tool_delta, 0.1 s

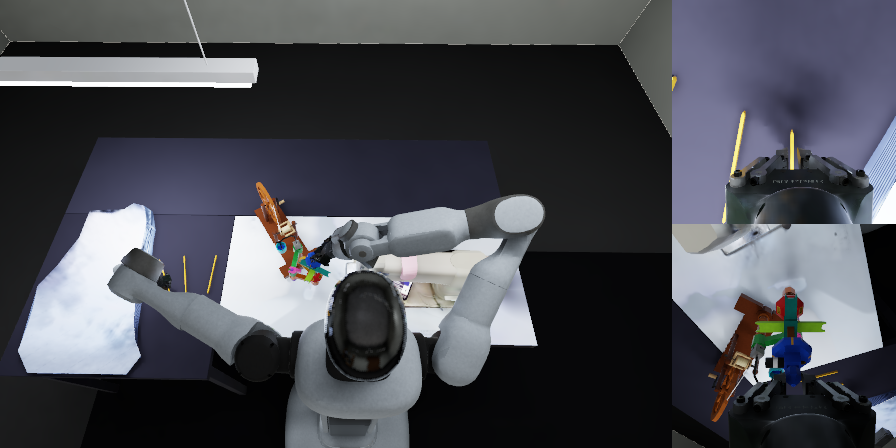R -73 1077 505, -47 84 26, -45 2 -90, 19. L -669 1413 519, -8 98 16, -89 0 -46, 12. Camera 1427, 0 87 50, 100 0 0

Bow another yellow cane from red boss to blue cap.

R500500500500500500481 L499501501500500499488
